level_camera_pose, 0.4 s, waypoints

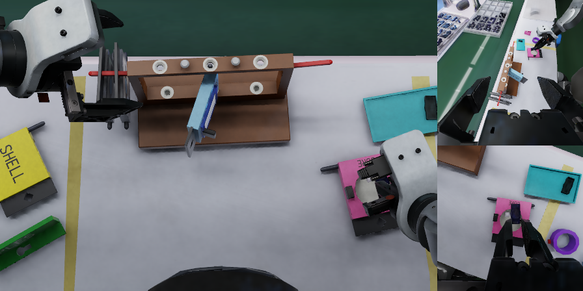R 201 799 130, -18 87 46, 93 1 36, 13. L -97 595 216, 74 64 19, 25 -1 -97, 82. Camera 847, -1 98 22, 100 1 0
R550700282482587546593501536013 L476649304574564519525499403082

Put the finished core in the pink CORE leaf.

R549701280481587546593501537007
